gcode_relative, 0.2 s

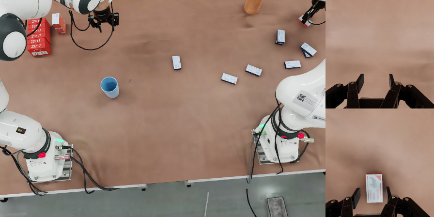R 597 -839 31, 0 0 -100, 60 -80 0, 58. L 533 227 140, 0 3 -100, 6 -100 -3, 59. Camera -277 4 1184, 34 -2 -94, -8 -100 -1

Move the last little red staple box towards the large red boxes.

T1 G91 G1 X0.0 Y0.0 Z0.0 A0.0 B0.0 C0.0 S58.3
T2 G91 G1 X0.5 Y-0.8 Z0.0 A-0.3 B0.3 C0.0 S58.4
